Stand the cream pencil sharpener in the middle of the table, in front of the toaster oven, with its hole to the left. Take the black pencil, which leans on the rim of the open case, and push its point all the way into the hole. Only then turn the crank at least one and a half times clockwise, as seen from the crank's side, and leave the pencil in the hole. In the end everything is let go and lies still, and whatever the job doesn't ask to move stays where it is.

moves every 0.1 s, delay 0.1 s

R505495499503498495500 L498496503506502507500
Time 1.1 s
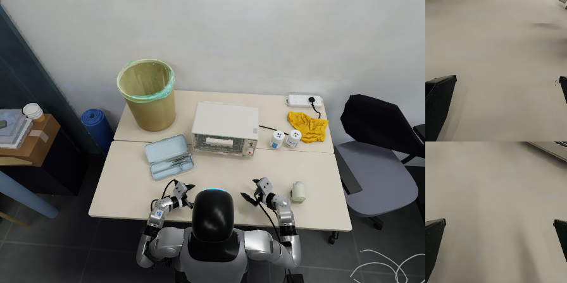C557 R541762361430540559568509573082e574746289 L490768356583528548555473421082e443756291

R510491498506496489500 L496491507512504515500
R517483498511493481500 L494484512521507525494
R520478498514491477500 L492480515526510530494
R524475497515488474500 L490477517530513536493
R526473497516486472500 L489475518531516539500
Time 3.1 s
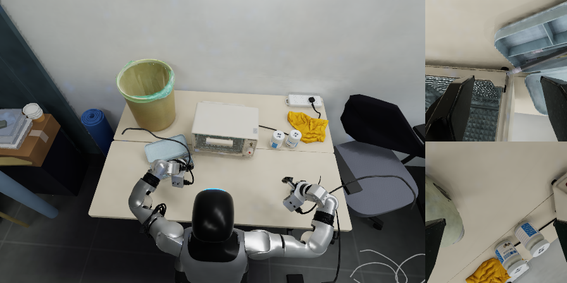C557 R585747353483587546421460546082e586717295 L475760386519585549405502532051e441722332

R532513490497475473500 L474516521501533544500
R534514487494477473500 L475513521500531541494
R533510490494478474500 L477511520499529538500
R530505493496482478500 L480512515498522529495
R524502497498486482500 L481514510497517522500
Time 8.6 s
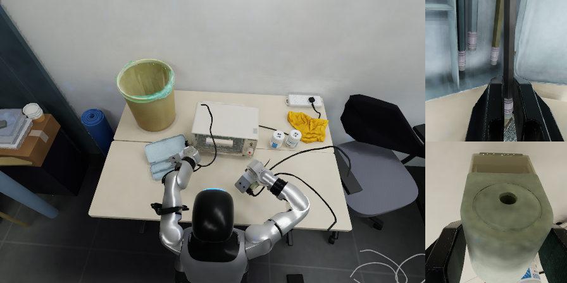C557 R542754365517597515441498581047e568711327 L474767406483584552457446573007e470710343

R445510499497541495490 L492475490501487490495
R447507504500541494490 L489483484503478481495
R445506507502541494490 L490492480503474475495
R453510509503536495490 L490498477503471472495
R462514510505531496490 L495498478503471472495
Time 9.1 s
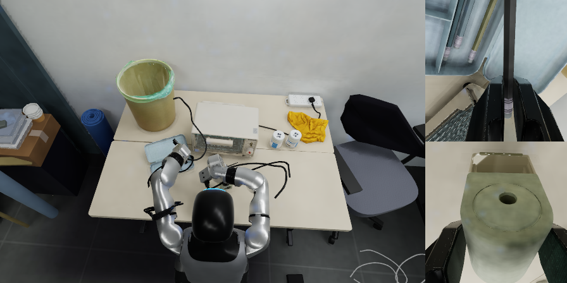C557 R512760365529596499489505599047e536709340 L464758400486585551423459548007e459702340

R481515511504521497490 L496500479502471471495
R493514510504512498490 L496502479501471471495
R504509510504507498490 L497502480501470471495
R503506507504502498490 L498501481501470471495
R503501506503500498490 L497500481501470470495
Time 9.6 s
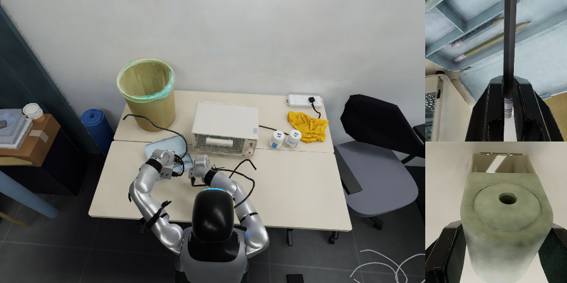C557 R506767367530595494509503600047e518716337 L456758392496587549400494502006e443702331

R503502505503499498490e496496498 L496499482501470470495
R503502504502499498530e495495498 L496499482500470471495
R502502502501500499530 L496499483499470471495
R502499502501500505524 L497499483498469471495
R501493504503500512505 L498499483497469471495
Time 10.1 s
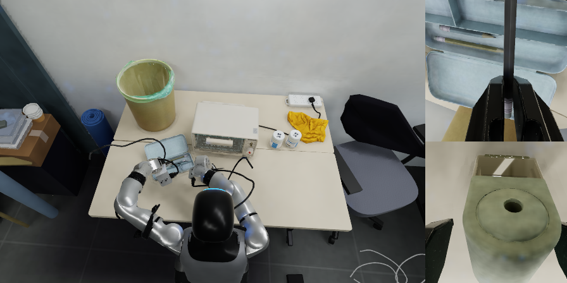C557 R507768368529596495508503600075e522715337 L447759383506588548418532453006e432705320

R499490501503500523500 L500500483496469471495
R494489498503498531500 L501501484496469471495
R491488496503497540500 L509503484495468472495
R485485496504495545500 L515504484494468472495
R483483498505495548500 L527507487494476479495
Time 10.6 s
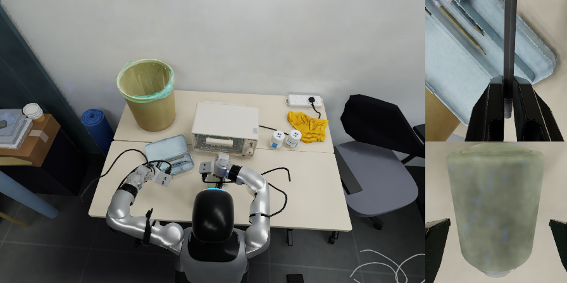C557 R511767368482598498512504599075e546715339 L446760376517586548468551420007e429706313

R481482500506495549500 L534508492495484486495
R483484501507496550500 L539509495497490492495
R484484503508497550500 L539507497498492493495
R486484505508497547500 L536505498499494495495
R489484507508498544500 L534504499500495495495e505508517
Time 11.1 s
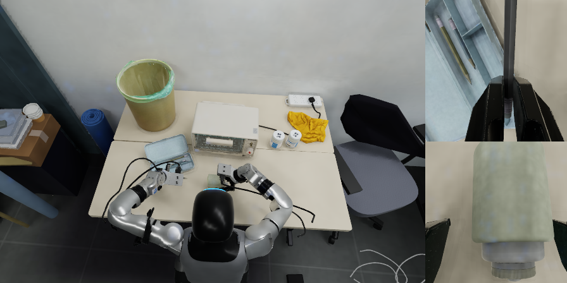C557 R509767367422563503509506599075e566730328 L460764373519587546491548413007e430706316

R494486507507499535500 L527502499500496496495e504509513
R496488505506499527500 L522498501501497496495
R497489504505499515500 L515493503503499497495
R498491503503499507500 L509497500
R498492501502499503500 L506498500
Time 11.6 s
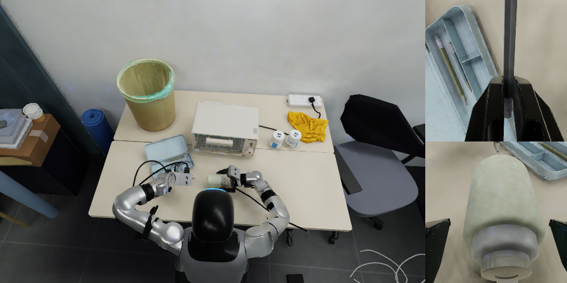C557 R508765368406533507508502600075e566739323 L466765373519586547497548412007e431708320

R497493500 L506498500
R496492500501499503500 L506498499
R496493500 L506499499
R497494500 L505499499
R497496500 L503499500
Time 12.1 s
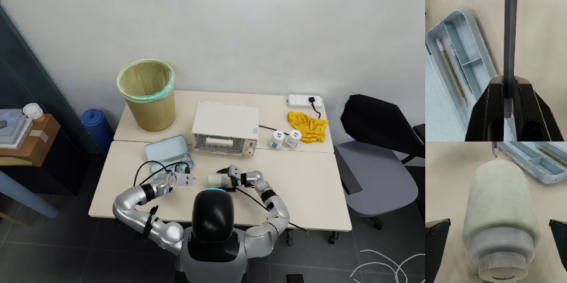C557 R508764368405532507507502600075e566739323 L467765373520586547497548413007e431708320

R498497500
hold
hold
hold
hold
R500501500500500500460 L507501501
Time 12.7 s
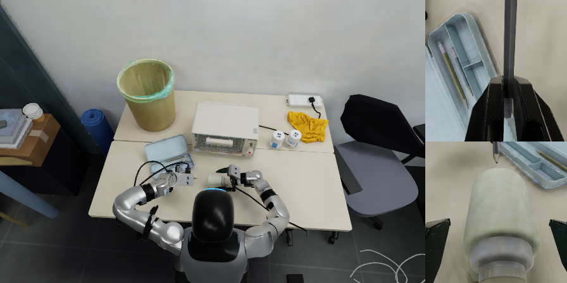C557 R507763368405531506507501600075e566739323 L468765373521586547496549413007e432708322

R500501500500500500460 L514501502500501501495
R500501500500500499460 L520501501
R501501501500501499460 L520500502
R501501500500501499460 L517499501
R501501500500500499460 L511498501
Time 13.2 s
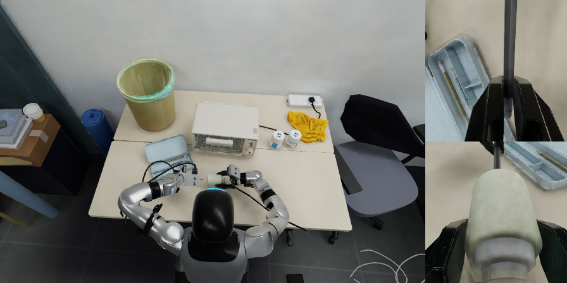C557 R507763368405531506507501600047e566739323 L476766372521586546495548412007e435709326

L505497501
L502497502
L500497502
L500497502
L500497502
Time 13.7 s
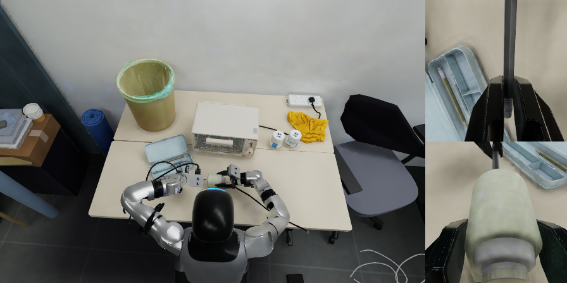C557 R507763368405531506507501600047e566739323 L477766372520587546495548412007e436710328

L500498502
L500499501
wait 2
L501499501500501499495
L502499502
L505500501
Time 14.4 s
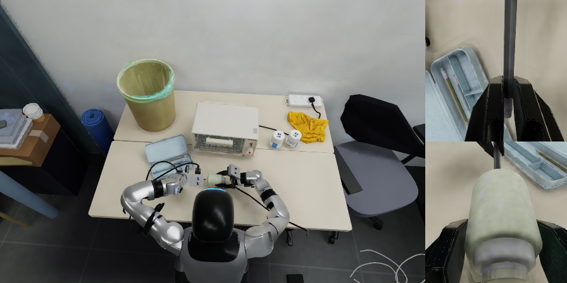C557 R507763368405531506507501600047e566739323 L478766372522586546495548412007e437709328

L506500501
L506500500
L506500500
L507500500
L506500500
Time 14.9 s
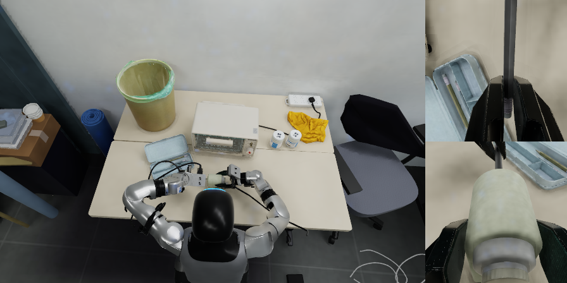C557 R507763368405531506507501600047e566739323 L481766372522586546494548413007e438710330

L506500500
L507499500
L507499500
L506500500
L507500500
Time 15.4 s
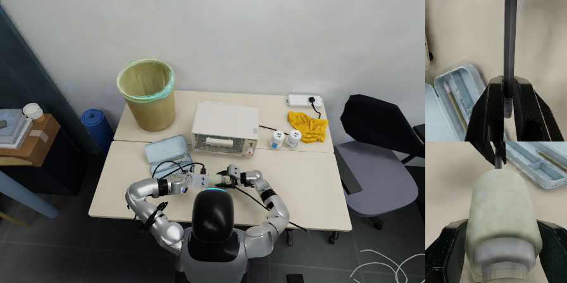C557 R507763368405531506507501600047e566739323 L484766372522586546494548413007e440710332

L506500500
L506500500
L507500500
L506500500
L506500500
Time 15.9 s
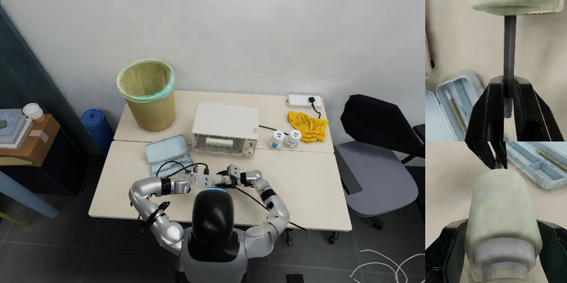C557 R507763368405531506507501600047e566739323 L487765372522586546494548413007e442711334

L506500500
L506500499
L505501500
L507501500
L506501500
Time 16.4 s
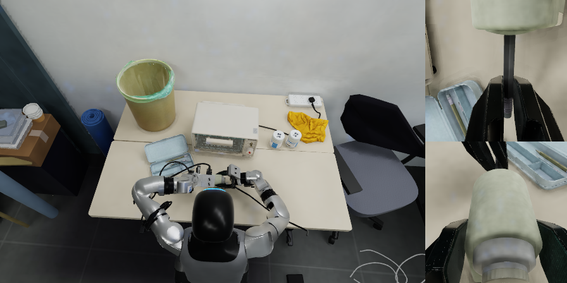C557 R507763368405531506507501600047e566739323 L490765372522586546494549413007e445711336

L505501499
L506501499
L507501499
L508501499
L510501500
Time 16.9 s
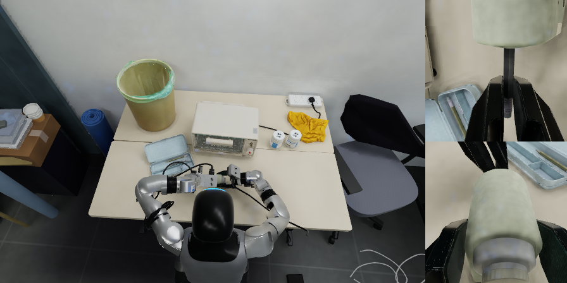C557 R507763368405531506507501600047e566739323 L491765372520586546495548413007e447712337

L511500500
L510500499500502497495
L500500500500500500495
hold
hold
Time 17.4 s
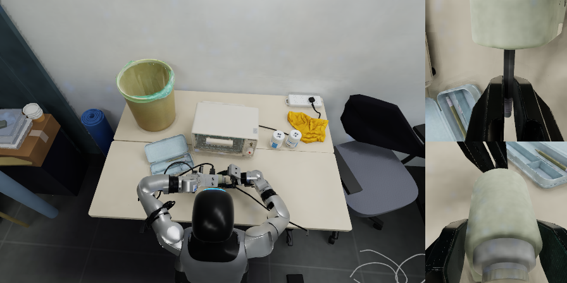C557 R508763369405532507507501600047e566739323 L492766372518587546496548412007e448712338

hold
L501499500500500500540
L501499500500500500540
R500500500500500501517 L500499500500500500540
R501500501500501500518 L500499500500500500538
R508500501501502500515 L499499500500500500524
R515497503502503499500 L499498500500500500510
